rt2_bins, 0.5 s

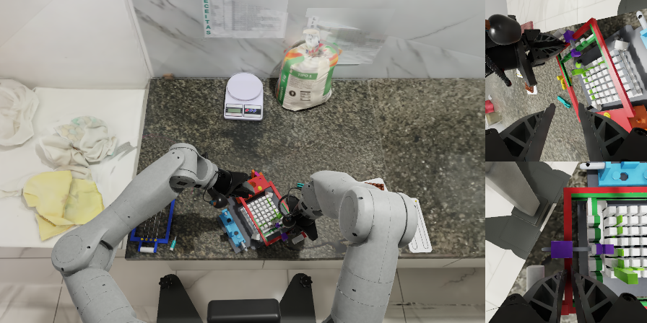R 364 -166 87, -13 23 -96, 89 46 -1, 8. L 443 -36 211, -1 -71 -70, 0 70 -71, 31. Camera 8 12 1236, 47 -2 -88, -2 -100 2

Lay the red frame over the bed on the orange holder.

0 128 133 120 128 127 129 255 128 128 128 128 128 128 158
